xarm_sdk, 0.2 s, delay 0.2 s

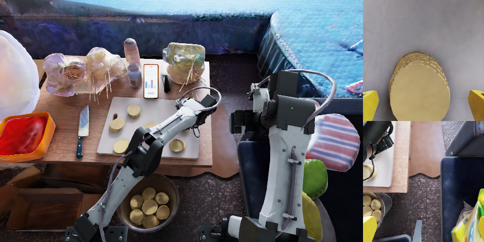R 272 -276 326, 45 -2 -89, -1 -100 2, 94. L 465 -87 45, 46 22 -86, 44 -90 1, 85. Camera -85 -40 880, 56 -3 -83, -1 -100 3
right.set_servo_cartesian([271.9, -275.7, 326.2, 178.9, -27.0, 0.1])
right.set_gripper_position(850)
left.set_servo_cartesian([465.3, -87.2, 45.1, 179.4, -30.7, 26.1])
left.set_gripper_position(769)

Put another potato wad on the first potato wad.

right.set_servo_cartesian([272.0, -275.7, 326.4, 179.0, -27.1, 0.1])
left.set_servo_cartesian([467.9, -82.8, 30.6, 180.9, -30.3, 25.7])
left.set_gripper_position(767)
